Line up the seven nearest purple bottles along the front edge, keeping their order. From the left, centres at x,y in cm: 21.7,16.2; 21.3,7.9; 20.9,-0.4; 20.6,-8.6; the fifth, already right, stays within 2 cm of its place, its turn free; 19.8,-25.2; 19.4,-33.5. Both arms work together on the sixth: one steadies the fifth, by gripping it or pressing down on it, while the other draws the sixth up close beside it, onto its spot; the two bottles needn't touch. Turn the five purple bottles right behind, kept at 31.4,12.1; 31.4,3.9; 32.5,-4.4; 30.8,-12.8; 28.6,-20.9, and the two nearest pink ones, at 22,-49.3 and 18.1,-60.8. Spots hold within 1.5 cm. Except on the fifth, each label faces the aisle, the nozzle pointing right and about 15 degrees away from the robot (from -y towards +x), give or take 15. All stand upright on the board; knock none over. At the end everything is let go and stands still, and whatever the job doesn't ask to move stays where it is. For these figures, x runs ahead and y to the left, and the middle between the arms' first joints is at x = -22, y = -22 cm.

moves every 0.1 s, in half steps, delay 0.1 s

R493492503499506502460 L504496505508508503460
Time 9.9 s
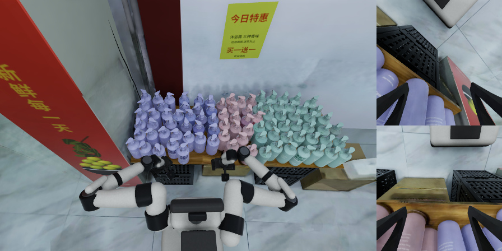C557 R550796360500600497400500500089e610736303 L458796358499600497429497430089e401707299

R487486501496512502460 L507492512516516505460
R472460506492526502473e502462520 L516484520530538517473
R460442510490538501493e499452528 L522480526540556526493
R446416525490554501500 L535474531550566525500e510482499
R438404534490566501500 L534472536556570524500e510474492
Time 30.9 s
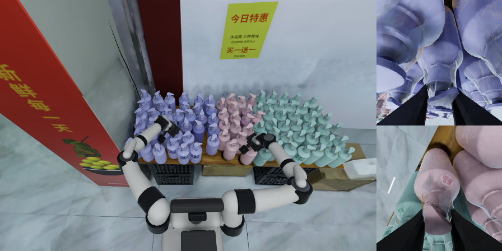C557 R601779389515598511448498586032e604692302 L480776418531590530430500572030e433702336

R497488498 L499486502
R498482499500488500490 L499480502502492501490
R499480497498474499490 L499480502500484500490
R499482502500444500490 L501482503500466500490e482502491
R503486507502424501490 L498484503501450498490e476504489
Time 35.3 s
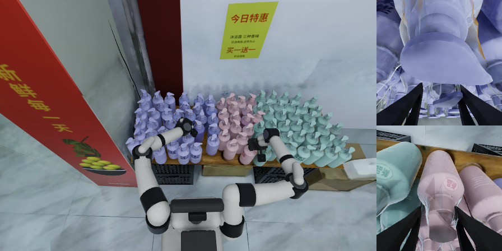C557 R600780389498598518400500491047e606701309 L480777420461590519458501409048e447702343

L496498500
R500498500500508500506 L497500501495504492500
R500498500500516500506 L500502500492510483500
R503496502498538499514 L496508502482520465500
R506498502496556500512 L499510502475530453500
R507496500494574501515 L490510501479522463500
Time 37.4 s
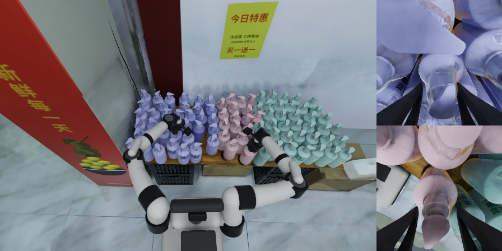C557 R600779388497600508580498560055e605698309 L479780420493600505441500419048e438706340

R499508497499514502500
R497506501
R497502501
hold
R496500502
R497500501
hold
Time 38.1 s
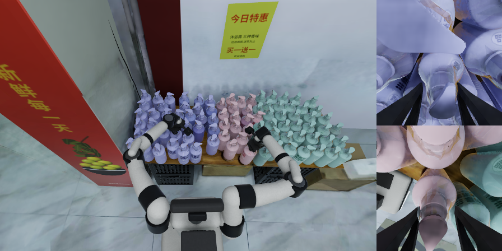C557 R600780389497600509587499549049e605699310 L479780420493600505441500419048e438706340

R496502500
hold
hold
hold
R495500504 L496500500
R491500506 L492500497
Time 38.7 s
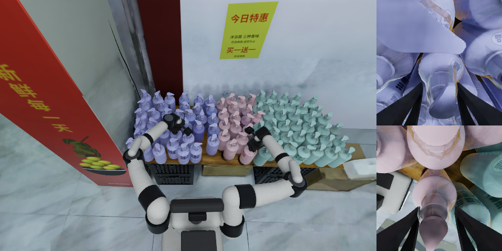C557 R600780389496600509588499548049e605699310 L479780420493600505441500419048e438706340

R492500505500500500473 L492500497500500500474
R500502500498500499473 L494500498500500500474
R503500499498502499484 L498502499500500500485
R503500499498502499490 L501502498500500500490
R504500498500500500490 L501500498500500500490
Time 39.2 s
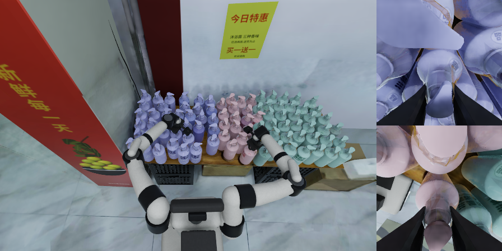C557 R598780390496600509587499549033e604700311 L478779420493600505441500419032e437705340

R504500498501500498490 L501500498500500500490
R503492499 L501492498
R504484500 L501484498
R503480499500488500490 L501478498500490500490
R504476498500476500490 L502474501500478500490
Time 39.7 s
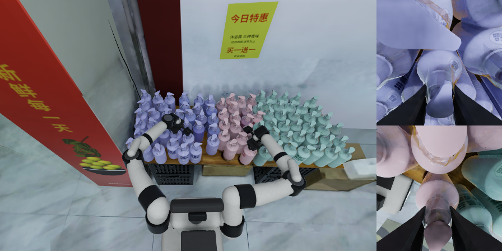C557 R598780390496600509588499548033e604700311 L478779420494600505441500419032e437705340

R507474504503446499490 L503476502499452502490
R506480506503422499490 L506478506503430502490
R508480505506410499490 L514478504503416502490
R508480505506406499490 L519478503503410499490
R511480502504404498490 L521480504503414499490
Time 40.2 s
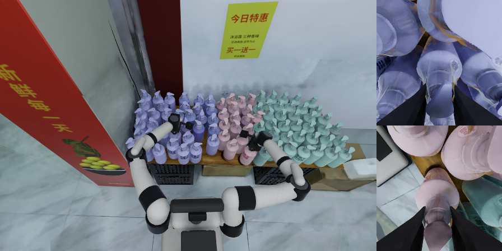C557 R598780389491600503544501590033e605696306 L477779418491600499495499400032e442705342

R512482503503406499490 L516480505503420499490
R519484503504412498490 L516488505503444499490
R520482506506416499490 L516492505502464497490
R513488506504440498490 L511498505501484498490
R508494510503462499490 L505498508503494499490
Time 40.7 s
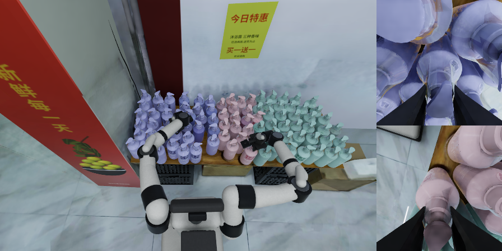C557 R599779388491600496467501594033e606697305 L479779418492600494545498411032e453707346

R499498509503482499490 L503498507
R492496512504492500490 L503500507
R498498511 L501502506
R497500508 L502504504
R496502507 L502500504e507494500
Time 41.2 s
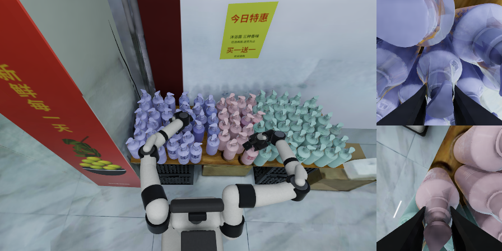C557 R601780388493600495456501590033e606699306 L479779418493600495546498411032e453707346

R496502507 L501498506e509492501
R497502505
R496500507
R496500507
R497500505
R494500506
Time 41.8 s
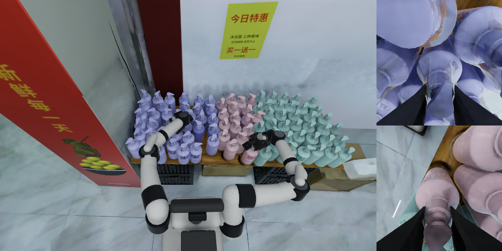C557 R600780388493600496455500589033e606699307 L479779419493600495547499412032e454707346

R494500506
R495500504
hold
hold
hold
R499498502502500501517 L500500500500500500517
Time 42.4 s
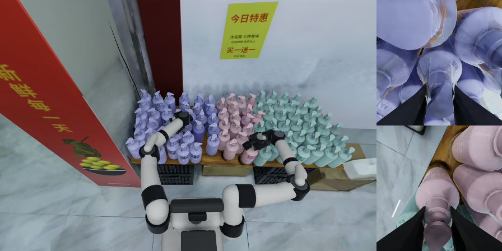C557 R600780389493600497455500589033e606699307 L479779419493600495547499412032e454707346

R499500502500500500517 L500500500500500500517
R501500498497500501513 L500500500500500500514
R503500495
R504500493
R505500496
